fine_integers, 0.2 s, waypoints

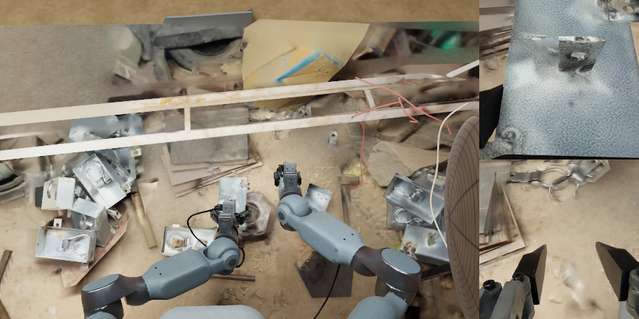R 629 -232 159, 73 -6 -68, -2 -100 7, 47. L 506 -34 122, 73 -10 -68, -5 -99 9, 98. Camera 79 -25 1546, 39 -3 -92, -2 -100 2
62914,-23236,15909,28159,74,12282,4693,50625,-3406,12221,27905,-218,12076,9785

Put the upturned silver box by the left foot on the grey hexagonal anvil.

64472,-25073,15909,28046,-452,12351,4719,49032,-7370,12221,27858,-2735,11699,7766
